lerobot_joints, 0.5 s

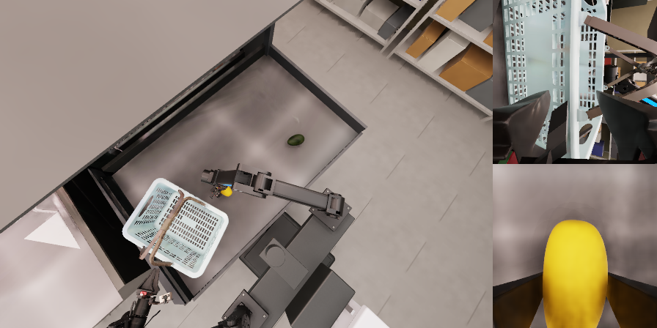R joints 27 171 111 -28 -7 28, 397 -25 33, -3 10 -99, 1 99 10, 54. L joints 50 160 101 -73 64 -127, 335 421 206, 51 -80 -33, 9 -33 94, 54. Camera 230 -29 1079, 16 -17 -97, -74 -68 0
{"right_j1.pos": 26.7, "right_j2.pos": 170.6, "right_j3.pos": 110.6, "right_j4.pos": -27.6, "right_j5.pos": -6.7, "right_j6.pos": 27.7, "right_grip.pos": 64, "left_j1.pos": 50.5, "left_j2.pos": 159.8, "left_j3.pos": 100.6, "left_j4.pos": -73.1, "left_j5.pos": 64.1, "left_j6.pos": -127.0, "left_grip.pos": 64}

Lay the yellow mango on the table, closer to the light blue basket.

{"right_j1.pos": 26.7, "right_j2.pos": 171.9, "right_j3.pos": 111.5, "right_j4.pos": -27.2, "right_j5.pos": -5.7, "right_j6.pos": 27.6, "right_grip.pos": 46, "left_j1.pos": 50.5, "left_j2.pos": 159.8, "left_j3.pos": 100.6, "left_j4.pos": -73.1, "left_j5.pos": 64.1, "left_j6.pos": -127.0, "left_grip.pos": 63}
